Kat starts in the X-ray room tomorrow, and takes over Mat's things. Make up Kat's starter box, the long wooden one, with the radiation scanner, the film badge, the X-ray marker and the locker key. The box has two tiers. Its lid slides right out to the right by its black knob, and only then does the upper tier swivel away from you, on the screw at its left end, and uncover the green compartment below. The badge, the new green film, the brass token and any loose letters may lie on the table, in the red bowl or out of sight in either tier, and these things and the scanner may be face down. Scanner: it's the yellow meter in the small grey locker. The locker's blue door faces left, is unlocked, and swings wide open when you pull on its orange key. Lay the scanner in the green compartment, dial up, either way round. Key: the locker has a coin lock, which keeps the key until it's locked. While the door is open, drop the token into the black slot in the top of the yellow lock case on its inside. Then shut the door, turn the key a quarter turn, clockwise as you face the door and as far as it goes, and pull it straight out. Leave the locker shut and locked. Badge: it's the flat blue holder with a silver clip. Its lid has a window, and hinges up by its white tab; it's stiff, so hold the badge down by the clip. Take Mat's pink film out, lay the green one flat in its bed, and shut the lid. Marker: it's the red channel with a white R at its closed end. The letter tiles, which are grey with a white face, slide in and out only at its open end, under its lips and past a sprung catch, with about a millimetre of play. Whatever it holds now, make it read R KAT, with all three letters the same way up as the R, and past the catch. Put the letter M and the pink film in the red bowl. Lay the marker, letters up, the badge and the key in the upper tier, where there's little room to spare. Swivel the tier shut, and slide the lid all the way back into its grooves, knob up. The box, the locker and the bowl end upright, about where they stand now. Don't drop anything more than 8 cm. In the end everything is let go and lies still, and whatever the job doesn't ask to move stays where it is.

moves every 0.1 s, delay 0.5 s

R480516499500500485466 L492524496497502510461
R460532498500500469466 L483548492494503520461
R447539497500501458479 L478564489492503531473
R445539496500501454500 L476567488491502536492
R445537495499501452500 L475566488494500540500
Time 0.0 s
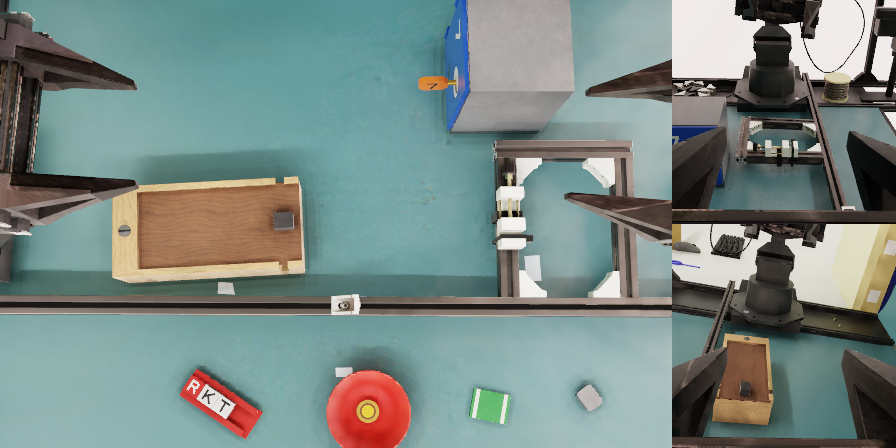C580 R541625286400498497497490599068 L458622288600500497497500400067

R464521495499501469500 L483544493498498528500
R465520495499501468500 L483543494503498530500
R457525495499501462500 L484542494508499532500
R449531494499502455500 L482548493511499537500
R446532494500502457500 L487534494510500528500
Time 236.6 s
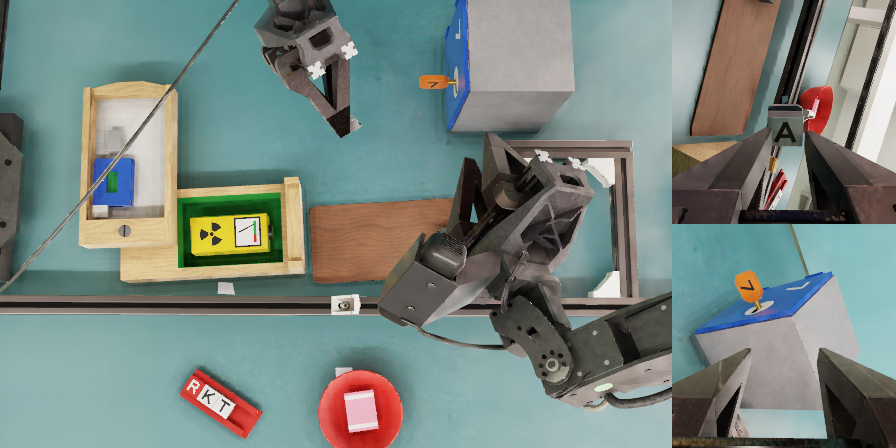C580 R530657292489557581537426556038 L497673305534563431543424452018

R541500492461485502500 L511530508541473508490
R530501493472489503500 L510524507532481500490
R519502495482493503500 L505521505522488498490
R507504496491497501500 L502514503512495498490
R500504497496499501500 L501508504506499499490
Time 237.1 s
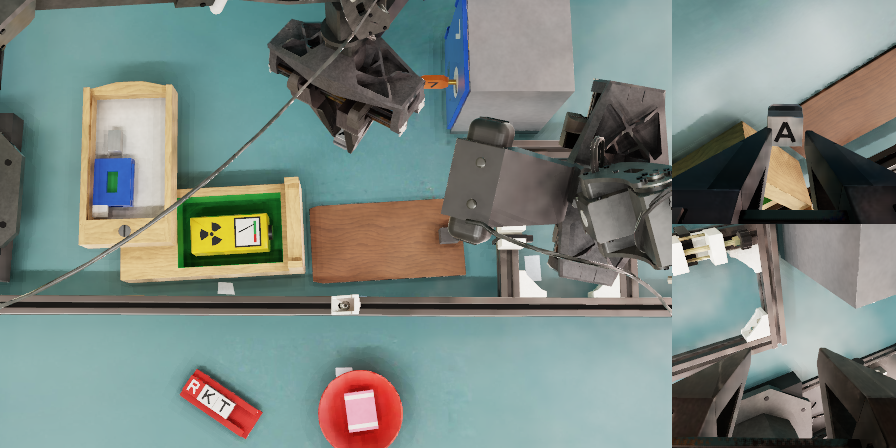C580 R552654290505596527511472595038 L497686306499597476589490455018

R496504499 L501505502
R496504500 L500505501
R496504500 L500505501
R496504500 L501504501
R497504500 L501503500
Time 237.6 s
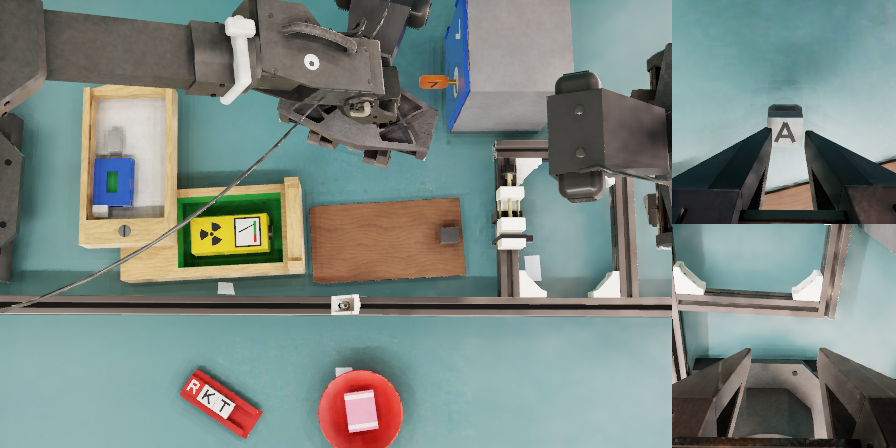C580 R561654288500600503501497600038 L500692308502600506596500472018

R498503500 L500502500
R499502500
hold
hold
hold
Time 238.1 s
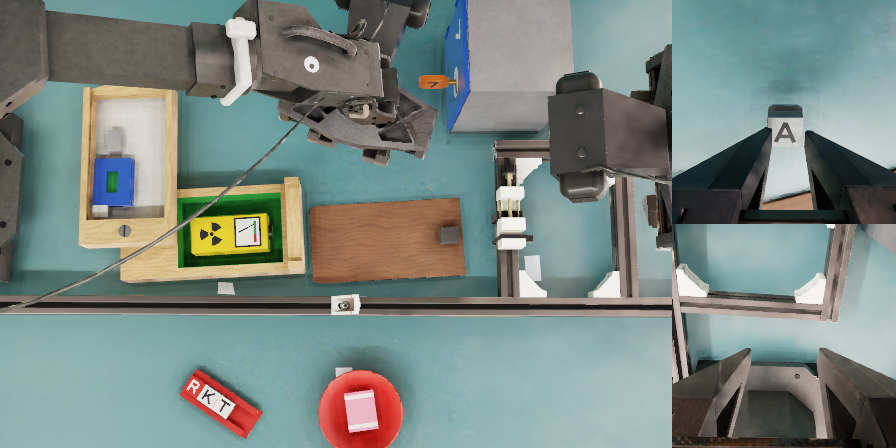C580 R561654288499600502500498600038 L500693308501600508596501472018

hold
L500505499500499501490
L500507498500498500490
L500509499
L499508499
L499507500
L499506500
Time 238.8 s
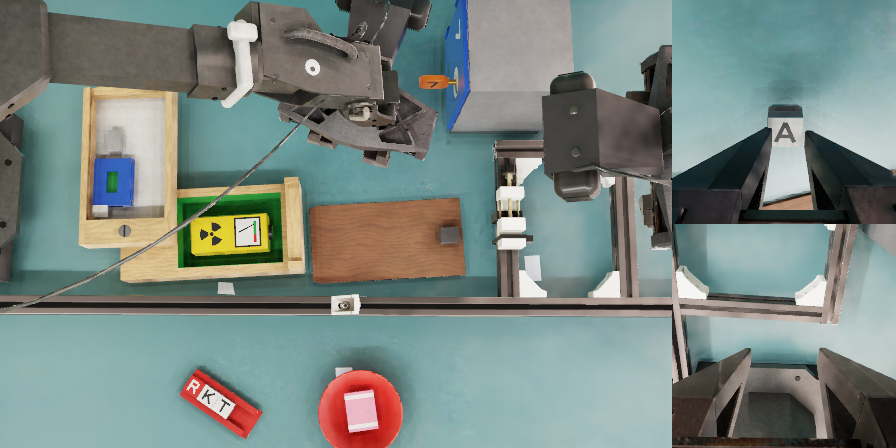C580 R561655288500600501501499600038 L500694308501600508596501472018

L500507500
L500506500
L500504500
hold
hold
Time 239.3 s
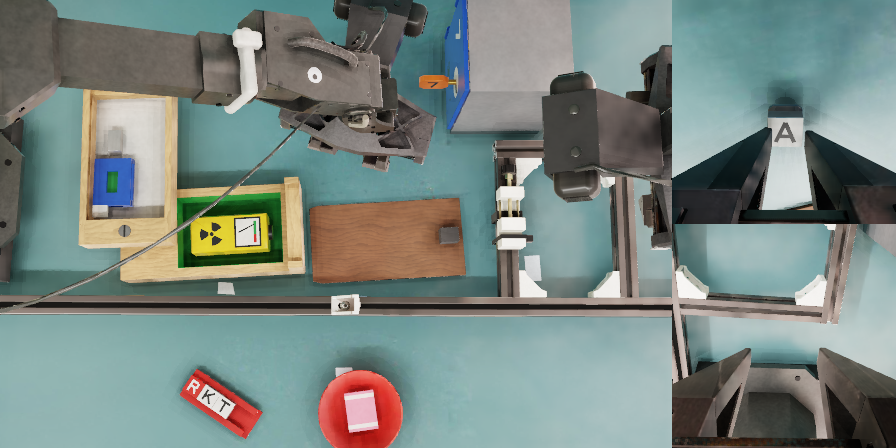C580 R561655288500600501501499600038 L500697308502600508596501474018

hold
L500500499499500500514
L500500500500499500510
L499501500500499500508
hold
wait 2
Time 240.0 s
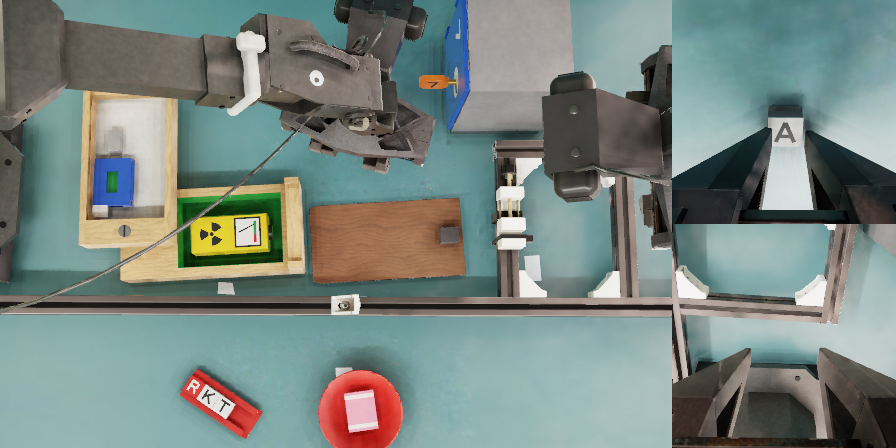C580 R561655288500600501500499600038 L500698308501600508596501474019

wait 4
L500491500
L500483500
L499472495500504500500
L500462492500507499500
L493457474499519498500
L486457459498528499500
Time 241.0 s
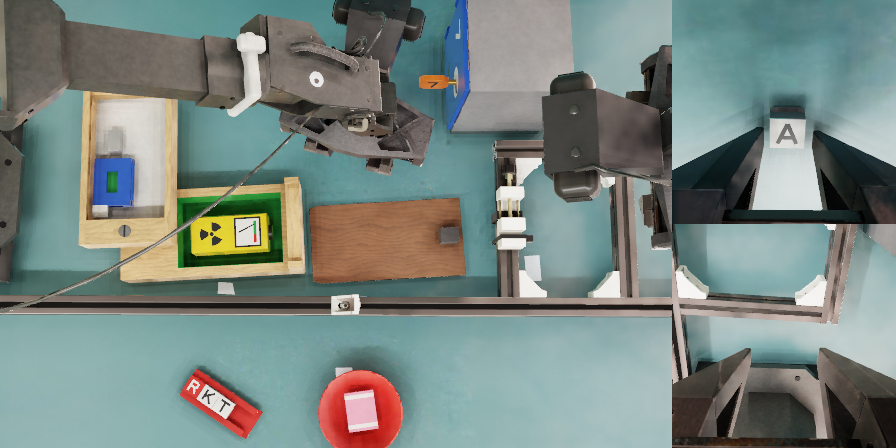C580 R561655288500600501500499600038 L499699308500600508597502475027

L477464447498536500500
L472473442498540501500
L470481441498544501522
L470485441498546501522
L470490441498547501513
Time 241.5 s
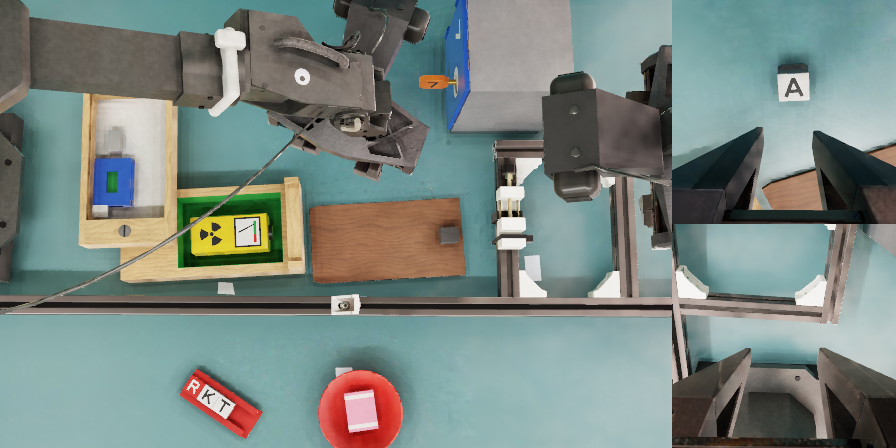C580 R561655288500600501500499600038 L495687301500600507590503457027

L470494441498547501500
L469499441498546501500
L469502442498546501500
L470507441498544501500
L470510441498541501500
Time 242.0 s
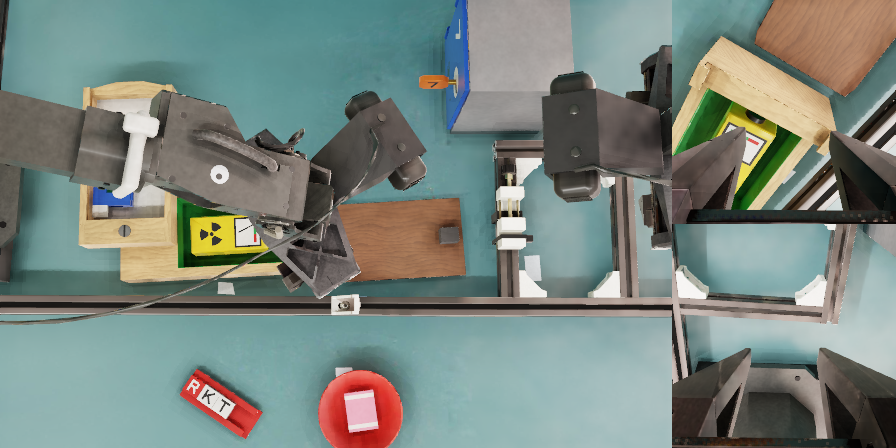C580 R561655288500600501500499600038 L482680275500600504541504409048

L474516447498534500500
L477522455498529501500
L485523471499519501500
L491520483500511502500
L496513493500505501500
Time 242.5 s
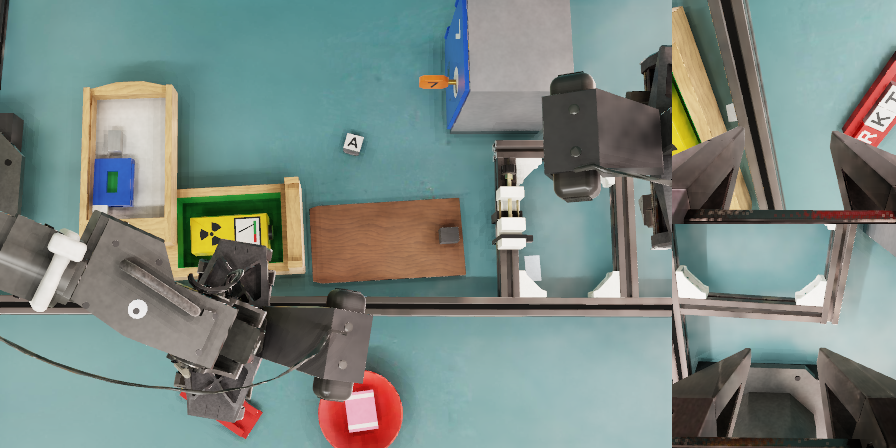C580 R561655288500600501500499600038 L468682249499600502472502404048

L499508497
L499505498
L500503498
L499504499
L499504499
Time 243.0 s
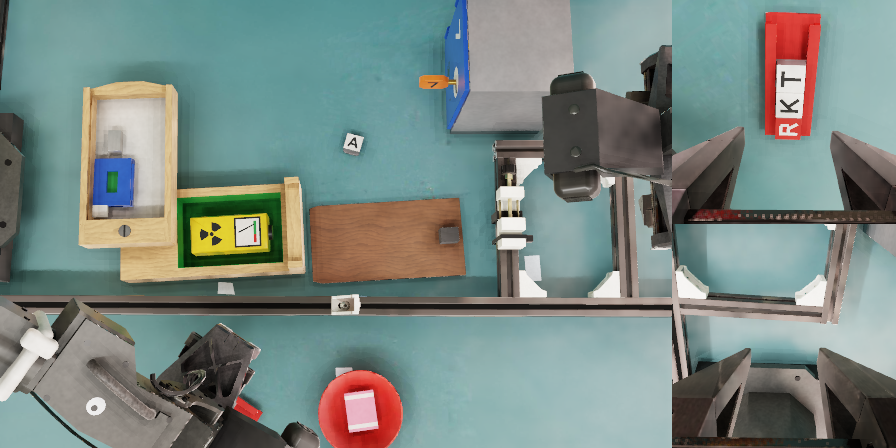C580 R561655288500600501500499600038 L462688237499600501446501416048

L499503499
L499502499
hold
hold
hold
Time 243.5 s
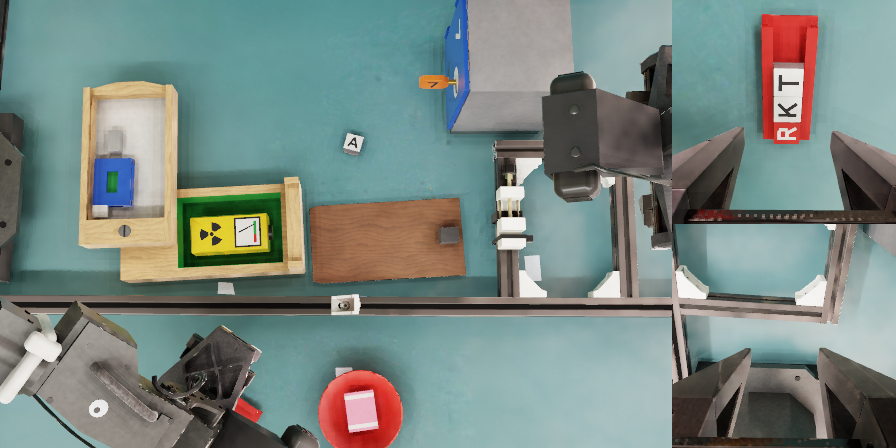C580 R561655288500600501500499600038 L462689236499600501445500416048

L502508498
L503514497
L504514497
L502512498
L501511498
L501510499
L500509500
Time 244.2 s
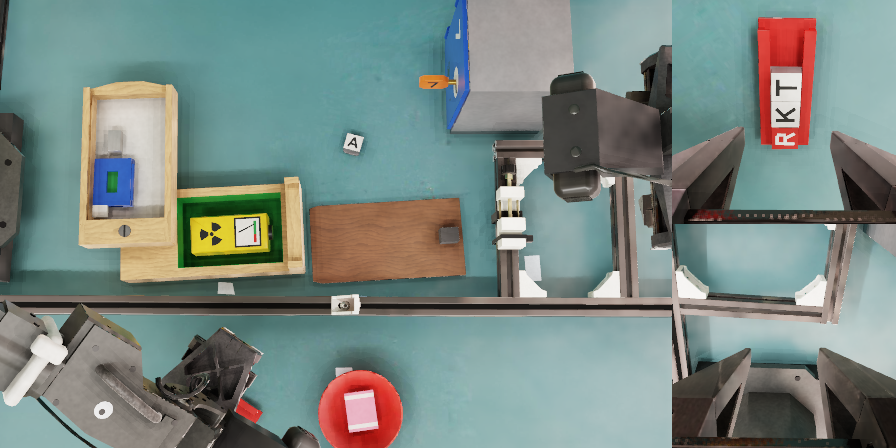C580 R561655288500600501500499600038 L462692236499600501445500417048

L500507501
L500507501
L500507500
L499507500
L499504500
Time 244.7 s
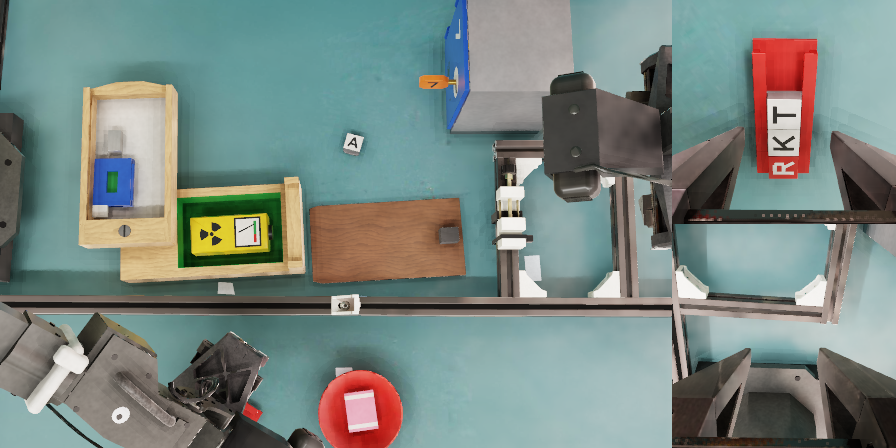C580 R561655288500600501500499600038 L462697235499600501445500417048

L499502500
hold
hold
hold
L500500501500500500460
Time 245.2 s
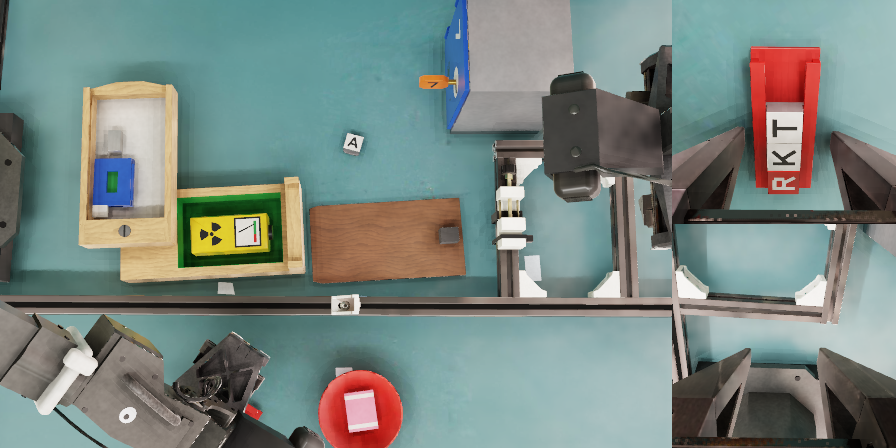C580 R561655288500600501500499600038 L462699235499600501445500417048

L500500501500500500460
L500500500500501500465
L500499500500501500468
L500500501500500500468
L500499500500500500468
hold
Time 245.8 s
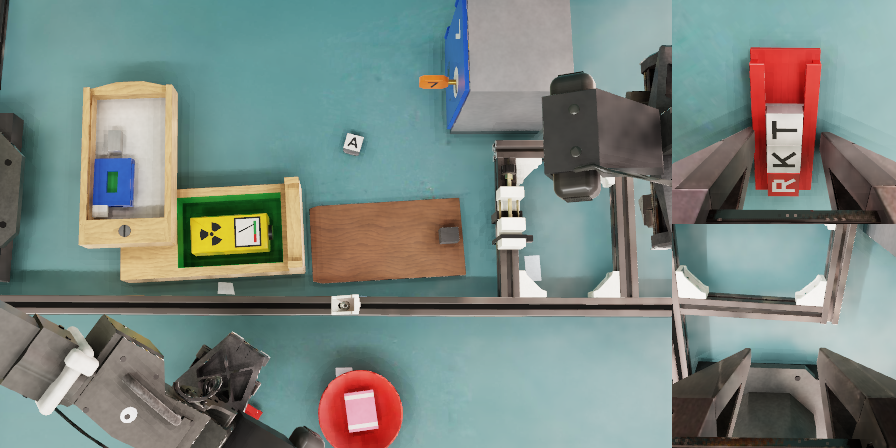C580 R561655288500600501500499600038 L462700235499600501445500417032

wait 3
L500495500
L500490500
L502479504500502500490
L504467506499504499490
L511455521498508498490
L517449536498511498490
L519457544499511498490
L518468543499509498490
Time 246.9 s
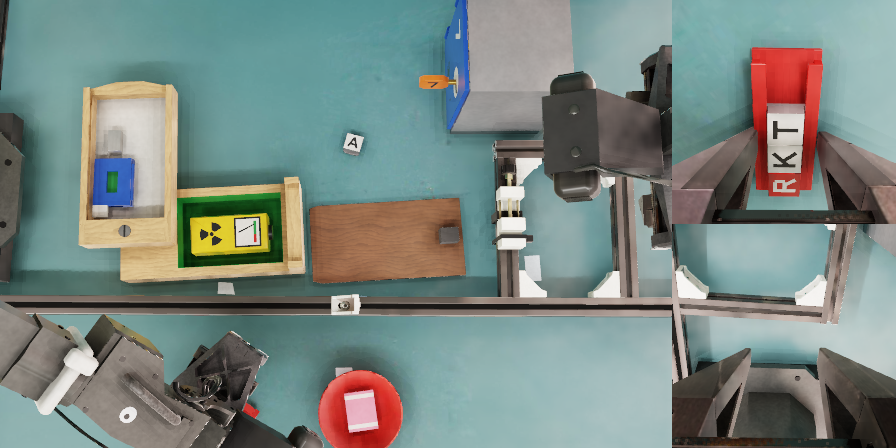C580 R561655288500600501500499600038 L461698236497600502443500418032

L516476539499509498490
L512482529499506498490
L512486530499507498490
L512487534499510498490
L512488541499510499490
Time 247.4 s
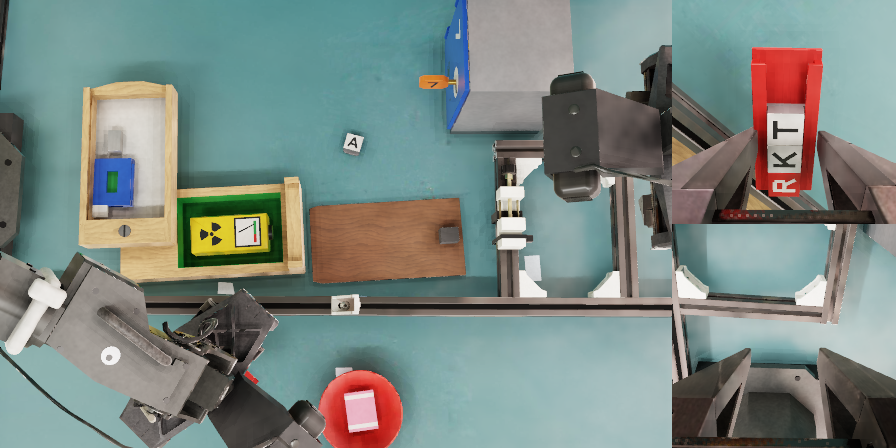C580 R561655288500600501500499600038 L464684248497600502431499428032

L510490534500506499490
L510492533500507499490
L511493535499510499490
L513493541499511499490
L513492534499507498490
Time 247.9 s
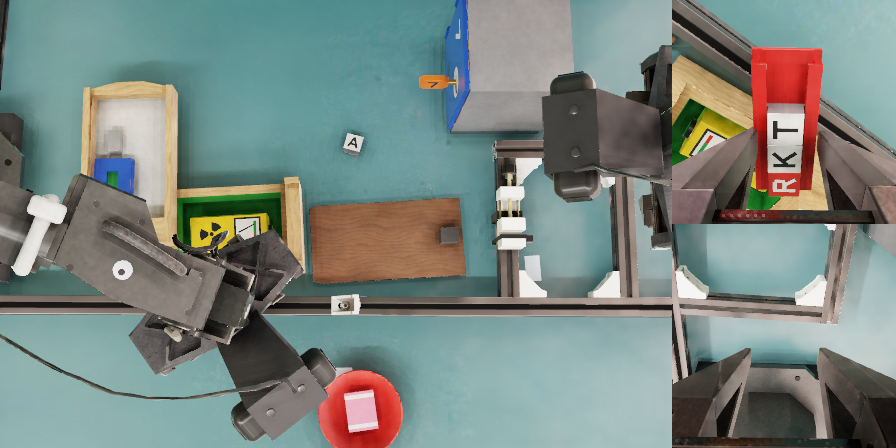C580 R561655288500600501500499600038 L469678264498600501418499443032

L514494533499507498490
L515495535499509498490
L517498541499511498490
L514499535500507498490
L513502533500507499490
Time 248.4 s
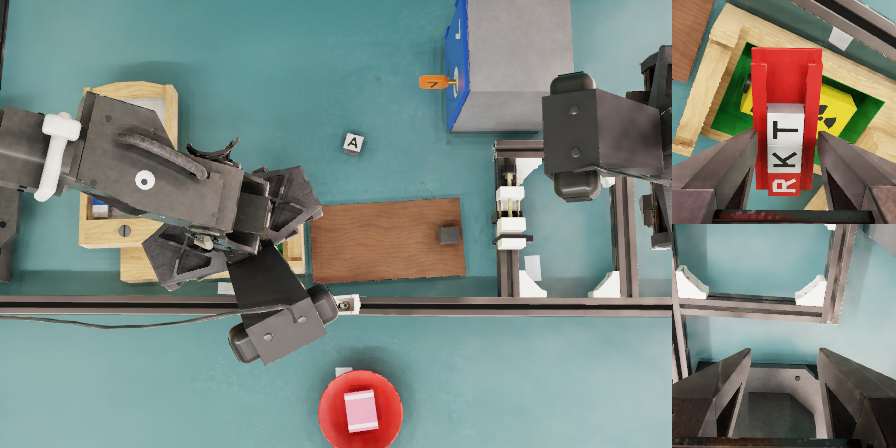C580 R561655288500600501500499600038 L472677279496600501410497456032

L515504535500509499490
L516507540499510499490
L514504535499506498490
L513507534500506498490
L514511534500508498490
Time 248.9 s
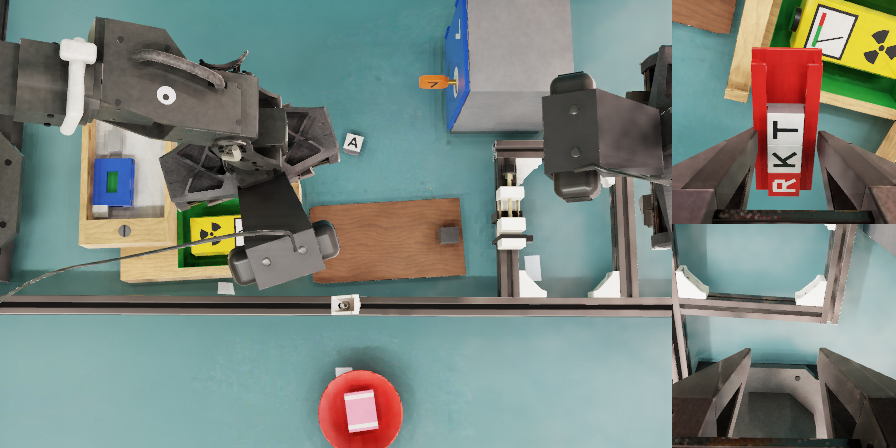C580 R561655288500600501500499600038 L475676293497600501404497472032

L515515538500508499490
L513510533500505499490
L511512528500504499490
L510514522500504498490
L509514519500503498490
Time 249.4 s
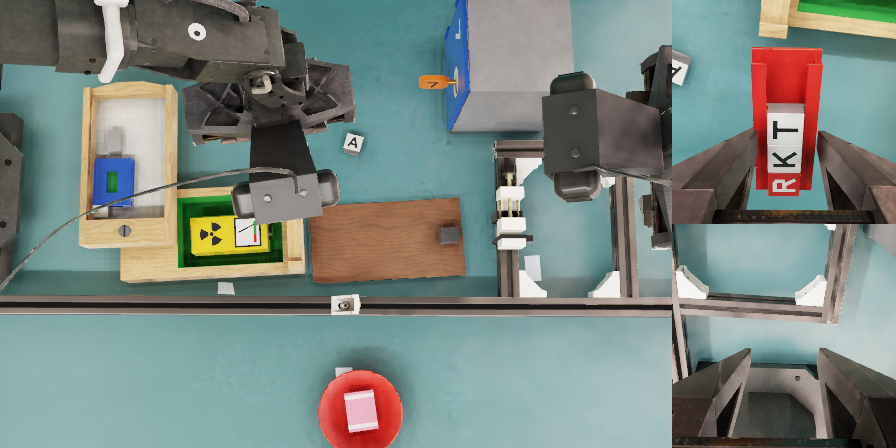C580 R561655288500600501500499600038 L479680306497600500401497486032

L508512517500502498490
L508509515500502498490
L507506513
L506503510
L506503508500500499490
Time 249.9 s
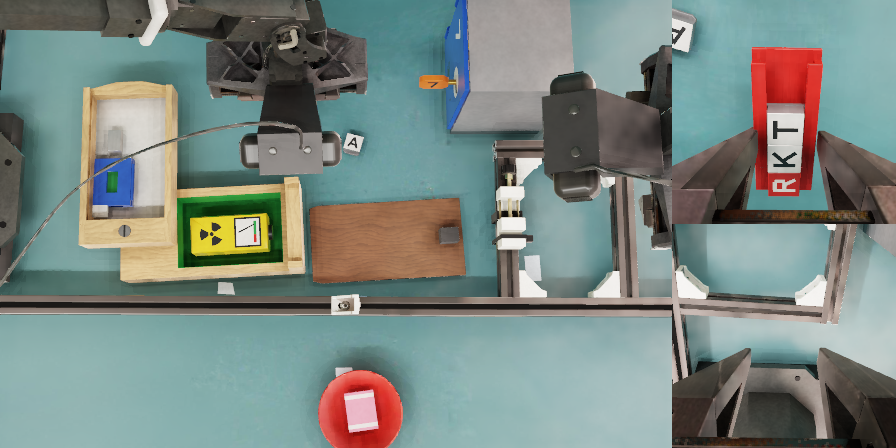C580 R561655288500600501500499600038 L482688318497600500400497498032

L506504507
L506505508
L506505508500500498490
L505504508
L504502507
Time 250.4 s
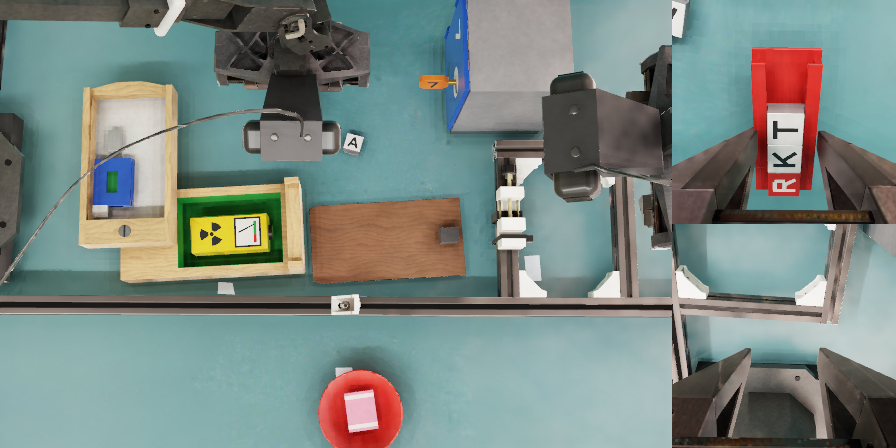C580 R561655288500600501500499600038 L483691321497600500400497501032

L504500505
L504499505
L504499505
L504498505
L504498503
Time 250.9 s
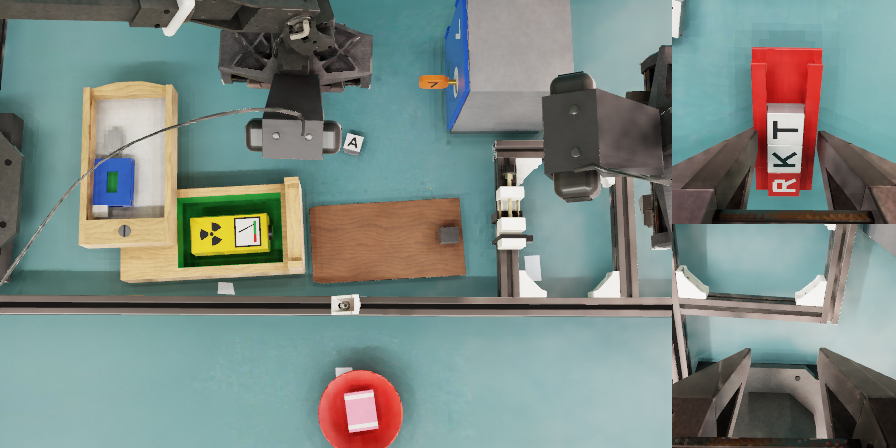C580 R561655288500600501500499600038 L483694322497600500400497503032

L502499502
hold
hold
hold
hold
hold
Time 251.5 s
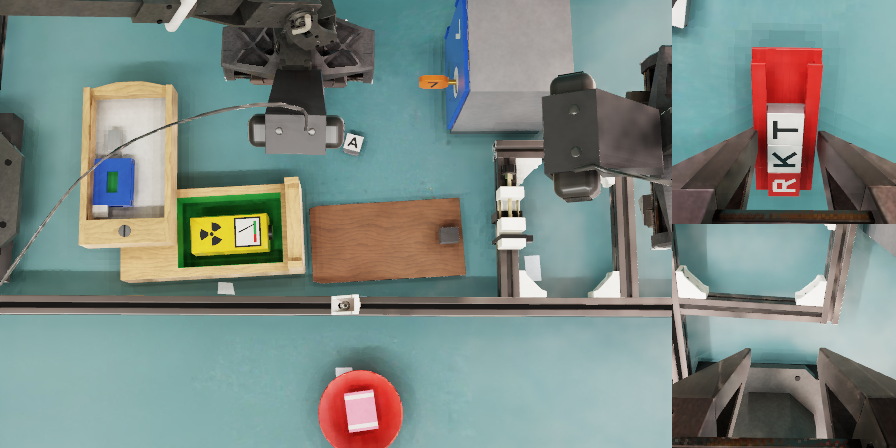C580 R561655288500600501500499600038 L484694323498600500400498502032

L498505499
L497509498
L496510497
L494512497
L494513496
L494513496
L495510497
L495509497
L495509497
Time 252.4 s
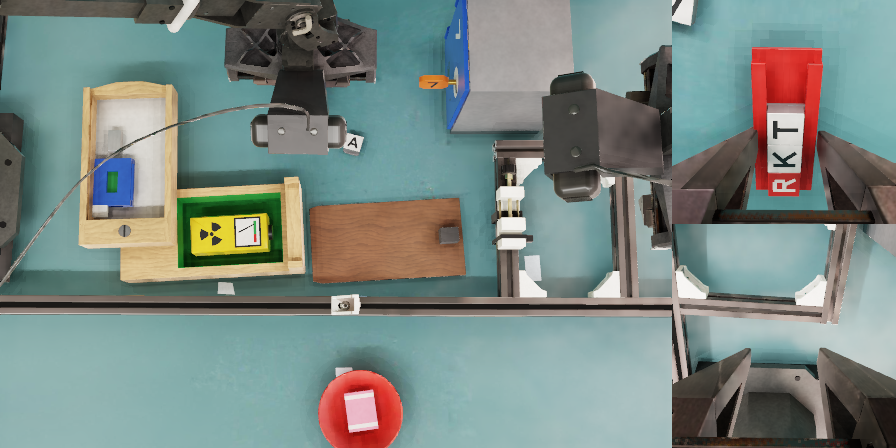C580 R561655288500600501500499600038 L485696323500600501400500502032

L495507496
L495505496
L495504496
L495503497
L495503497
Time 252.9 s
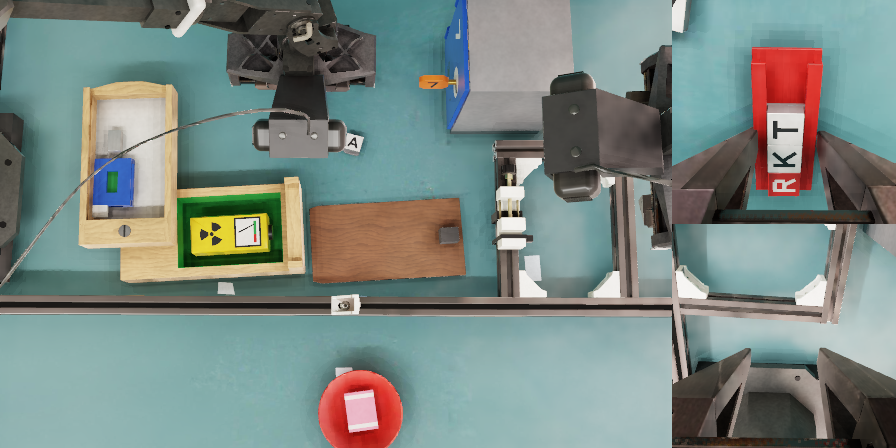C580 R561655288500600501500499600038 L485698324500600501400500502032

L495503496
L496503497
L497502498
L499501498
L498501499
L498501499
L498501499
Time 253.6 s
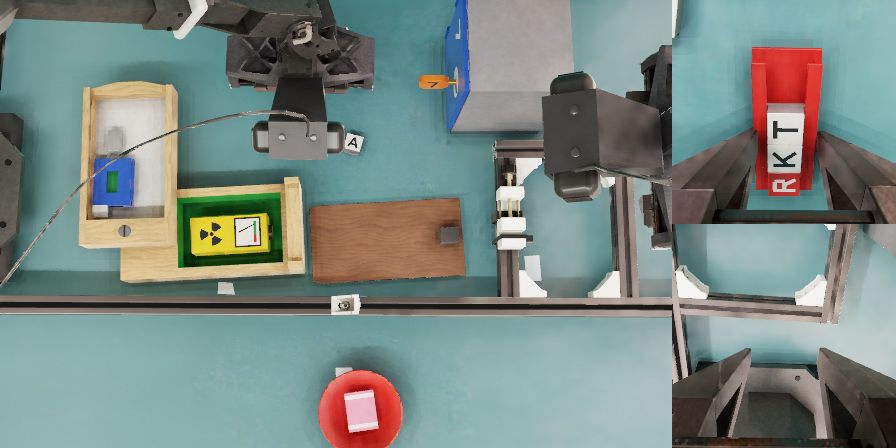C580 R561655288500600501500499600038 L484700323499600500400499502032

hold
L499500499500499501514
L499500499500499501512
L500500499500500500510
hold
L502500500
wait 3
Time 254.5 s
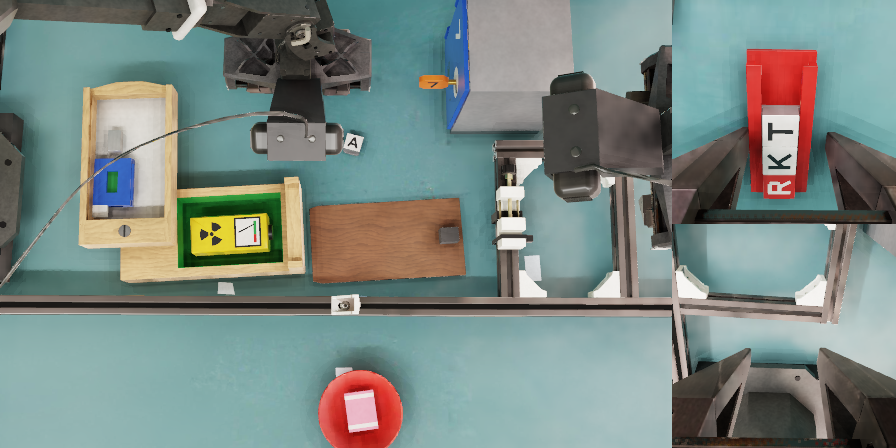C580 R561655288500600501500499600038 L483700323498600500400498501042

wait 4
L500492500
L500483500
L501479505493498503500
L504474512487496505500
R478500509500492500492 L504479521470495506500
R457501519501484500492 L500488528456494507500
R442502526502477500495 L499491530452495501500
R438502528503474500500 L500491527454496494500
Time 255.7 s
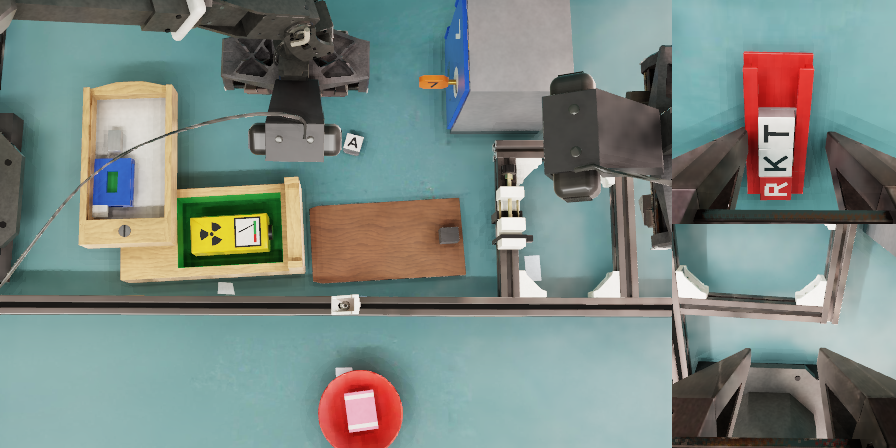C580 R561655288500600501500499600038 L483698322496600497400496502042

R437505528503470500500 L502491519466498491508
R437506528503469501500 L503491513477499491508
R438509527503467500500 L504492507489500494505
R439510528504466500500 L503493503495500496500
R440514527504465499500 L502494502
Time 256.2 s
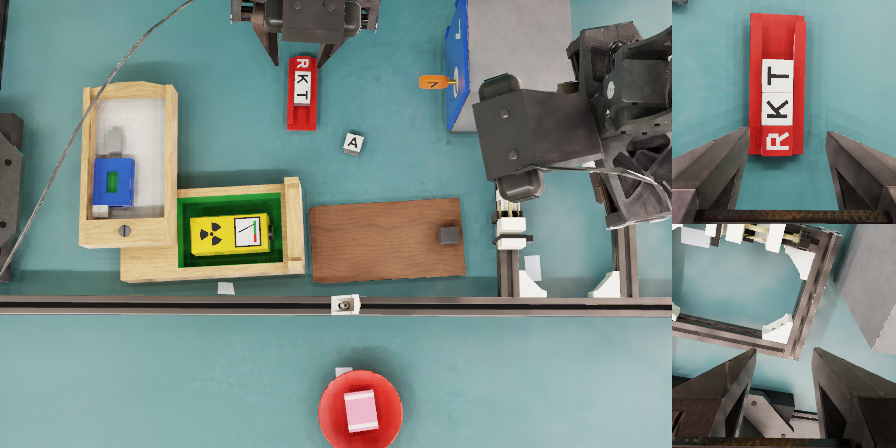C580 R544656295501600503474497596031 L483693331491582443400491502042

R441516527504465499500 L502494502
R443521527503466498500 L502495503
R445524526503467498500 L501495503
R449530524503469498500 L501496503
R452533523503470498500 L500497502
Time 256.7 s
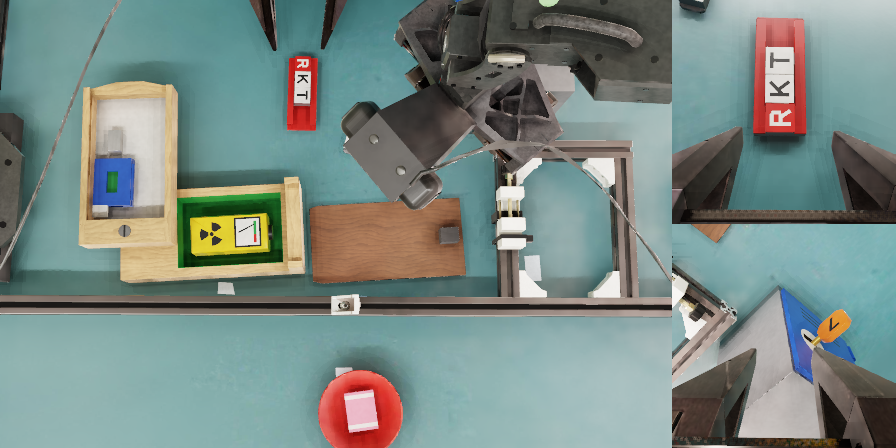C580 R517662307501600508427495568031 L483693334497570428400498503049

R460534519503475499500 L500498503
R466533516502480499500 L500498502
R477522512502487500500
R484512509501492501500
R491499505501496502500
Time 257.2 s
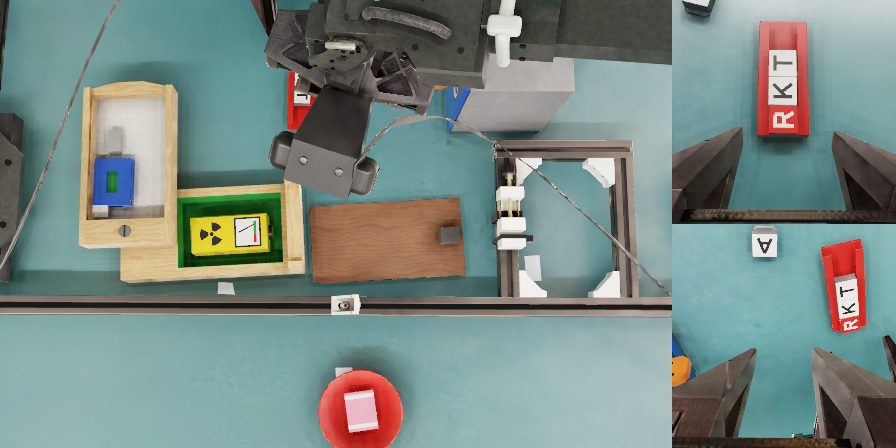C580 R494677316501599512402499521031 L484692334498569428400499503049

R494493504501498503500
R496489503
R497489502
R498488502
R498489502
